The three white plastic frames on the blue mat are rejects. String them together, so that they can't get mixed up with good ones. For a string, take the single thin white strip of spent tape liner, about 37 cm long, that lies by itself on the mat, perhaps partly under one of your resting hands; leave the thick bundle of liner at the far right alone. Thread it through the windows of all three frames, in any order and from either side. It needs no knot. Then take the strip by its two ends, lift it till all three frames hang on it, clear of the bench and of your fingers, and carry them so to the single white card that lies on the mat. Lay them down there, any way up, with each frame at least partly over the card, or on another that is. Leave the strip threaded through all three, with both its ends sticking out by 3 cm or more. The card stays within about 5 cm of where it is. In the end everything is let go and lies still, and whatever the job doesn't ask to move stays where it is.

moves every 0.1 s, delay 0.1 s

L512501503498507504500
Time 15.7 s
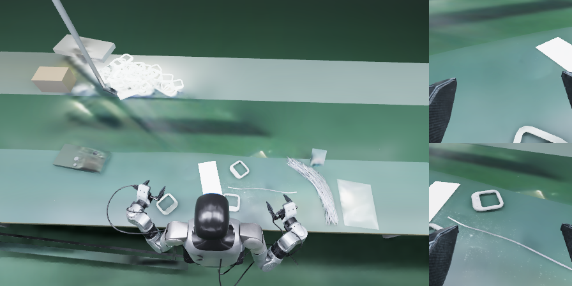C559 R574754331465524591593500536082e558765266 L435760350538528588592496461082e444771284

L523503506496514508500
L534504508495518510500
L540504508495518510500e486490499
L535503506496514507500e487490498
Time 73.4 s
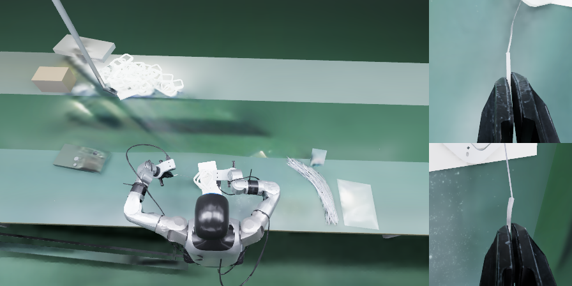C559 R522770368488588547496452588000e563729330 L451769364551584517535498406000e425724309

R496512501502498500500 L494517499
R495511501502497500500 L494517499499500503500
R495512501502497500500 L493517499499499503500
R496509501502497500500 L494514499
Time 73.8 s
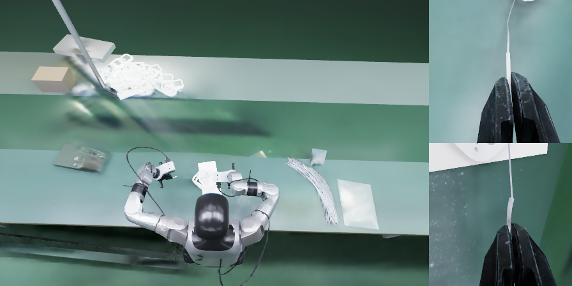C559 R522775368488588547495453588000e563732329 L450775364549585516535498407000e425725309

R496509501502498500500 L495515499
R496509501502498501500 L496516499500500502500
R497510501502498501500 L497517499
R497509501502497500500 L497515499500500503500e500510501
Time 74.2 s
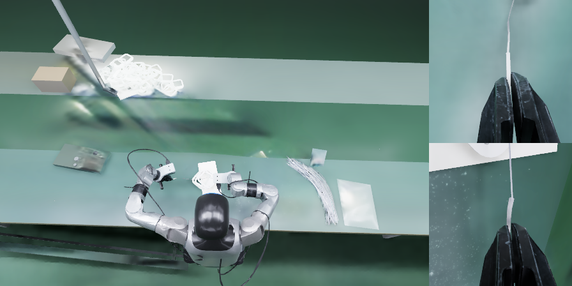C559 R522779368489588547495453588000e563735328 L449779363549586516536498407000e425727310

R496507501502497500500 L497514499e500510501
R496507501502497501500 L497510501
R495506500502498501500 L497506503
R495505500502497501500 L497508501500500502500
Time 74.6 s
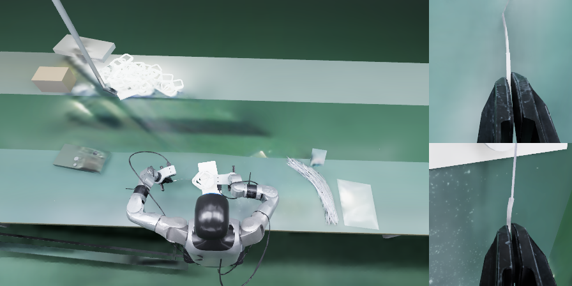C559 R523783368489588547495452588000e563737327 L449784363547587516536498407000e425730310

R495504501502498500500 L497508500
R496502501 L497507499
R496501501 L497507498
R496502500 L498507498
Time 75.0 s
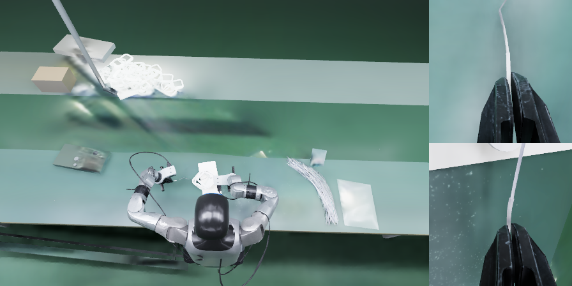C559 R523785368489588547494452588000e563739327 L449786364547587516536498407000e426731311

R495502500501497501500 L498508498499501502500
R494502499501497501500 L498508499
R494502500502497501500e499508497 L498508499
R495502500502498501500e499508497 L497507498
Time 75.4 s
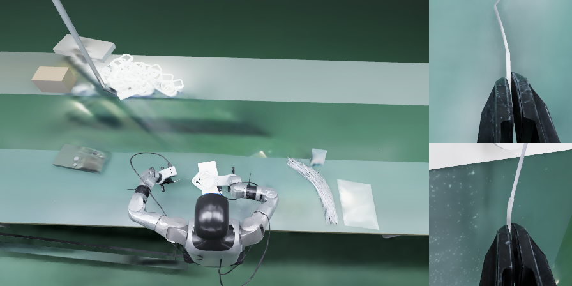C559 R523787368489588547494452588000e563739327 L449788364546587516535498407000e426732311

R495501501502497501500 L497507498499500502500
R494499502502498501500 L498507498
R494500501502498501500 L498507498
R495501501 L497507498500500503500
